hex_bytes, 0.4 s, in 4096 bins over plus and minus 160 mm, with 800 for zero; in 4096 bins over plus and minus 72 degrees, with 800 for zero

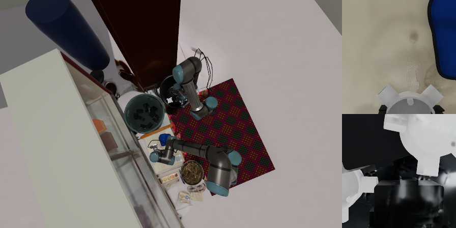R 41 1428 539, -3 100 -2, 28 -1 -96, 66. L -131 1243 -105, 1 100 5, 97 -3 23, 52. Camera 1459, -1 98 22, 100 1 0

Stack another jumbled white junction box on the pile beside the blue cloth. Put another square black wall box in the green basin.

6BB85230B800803833B2E820A4645C7FE8167E2DEE
